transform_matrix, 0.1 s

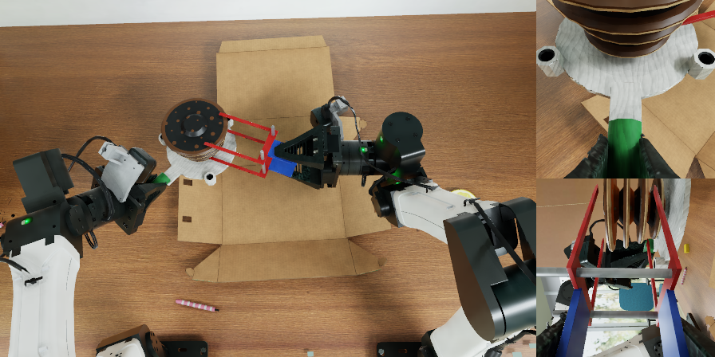R 310 11 204, 0 100 -1, -5 0 -100, 54. L 283 227 169, 56 -54 -63, -68 -74 4, 20. Camera 17 12 867, 36 3 -93, 0 -100 -3
right matrix: 0.999 -0.045 0.005 0.310 -0.005 -0.005 1.000 0.011 -0.045 -0.999 -0.005 0.204; gripper: 0.054
left matrix: 0.481 -0.675 0.559 0.283 -0.403 -0.737 -0.543 0.227 0.779 0.036 -0.626 0.169; gripper: 0.020

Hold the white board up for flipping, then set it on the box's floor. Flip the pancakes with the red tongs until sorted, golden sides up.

right gripper: 0.051
left matrix: 0.498 -0.629 0.597 0.284 -0.373 -0.777 -0.507 0.244 0.783 0.029 -0.621 0.170; gripper: 0.000
